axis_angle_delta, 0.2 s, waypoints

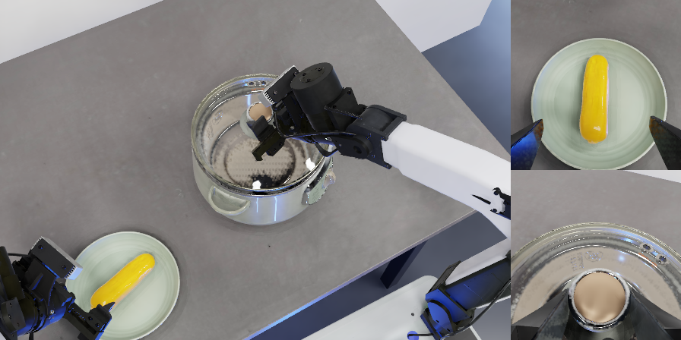R 390 -151 202, 73 29 -62, 37 -93 -1, 46. L 272 206 133, 28 -50 -82, -91 -42 -6, 87. Camera -77 96 995, 42 -21 -88, -45 -89 0

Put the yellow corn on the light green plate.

right position: 0.1 -0.3 0.0; rotation: -0.01 -0.52 -0.85 0.9; gripper: 0.0
left position: -0.3 -0.1 0.0; rotation: -0.16 0.34 -0.93 1.2; gripper: 8.8
